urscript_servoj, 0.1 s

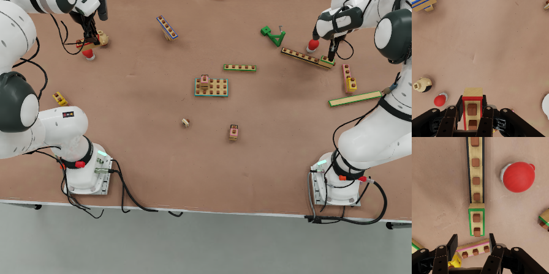R joints 11 18 -9 -125 -15 135 -55, 529 -551 92, -10 -24 -97, 94 -35 -1, 55. L joints 17 -29 -25 -141 -12 115 76, 401 462 300, 0 0 -100, -97 -24 0, 32. Camera -307 -3 1138, 36 2 -93, 5 -100 -1
servoj([0.1894, 0.3166, -0.1593, -2.1744, -0.2683, 2.3490, -0.9669]) # right
rq_move(97) # right
servoj([0.2932, -0.5025, -0.4299, -2.4642, -0.2097, 2.0004, 1.3337]) # left
rq_move(164) # left

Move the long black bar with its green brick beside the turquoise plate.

servoj([0.1832, 0.3726, -0.1623, -2.1749, -0.2732, 2.4084, -0.9595]) # right
rq_move(98) # right
rq_move(254) # left
